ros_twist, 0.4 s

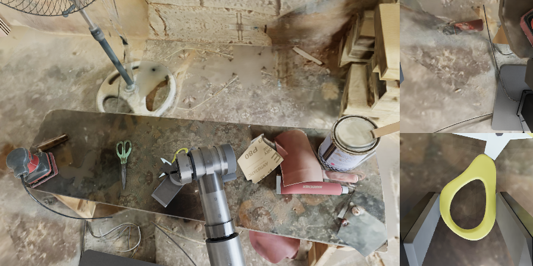R 492 -230 33, 16 33 -93, 88 -48 -2, 36. L 454 432 155, -1 1 -100, 4 -100 -1, 80. Camera 315 -461 727, 43 24 -87, 18 -97 -18

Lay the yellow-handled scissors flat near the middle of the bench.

right_twist: {linear: {x: -0.018, y: -0.105, z: -0.005}, angular: {x: -0.04, y: -0.02, z: -0.22}}
right_gripper: {position: 0.000}
left_twist: {linear: {x: 0.000, y: 0.000, z: 0.000}, angular: {x: 0.00, y: 0.00, z: 0.00}}
left_gripper: {position: 0.080}
